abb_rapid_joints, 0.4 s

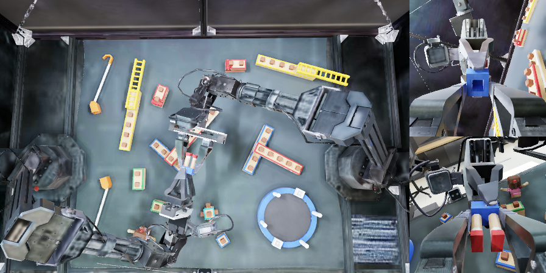R joints -26 40 -10 81 96 -107, 1 40 154, -96 26 -9, 27 93 -26, 30. L joints -31 37 10 81 105 -62, -12 48 148, 96 -26 9, 2 -26 -97, 25. Camera 0 -7 853, 11 1 -99, 0 -100 -1
T_ROB_R: MoveAbsJ [-25.8,39.8,-9.7,80.9,95.9,-107.3], vmax, fine, tool0;
T_ROB_R: g_MoveTo 29.8;
T_ROB_L: MoveAbsJ [-31.0,37.4,10.1,80.5,104.7,-62.2], vmax, fine, tool0;
T_ROB_L: g_MoveTo 24.8;

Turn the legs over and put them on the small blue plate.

T_ROB_R: MoveAbsJ [-25.8,39.8,-9.7,80.9,95.8,-107.4], vmax, fine, tool0;
T_ROB_R: g_MoveTo 0.0;
T_ROB_L: MoveAbsJ [-31.3,37.5,10.1,80.4,104.6,-62.2], vmax, fine, tool0;
T_ROB_L: g_MoveTo 44.3;
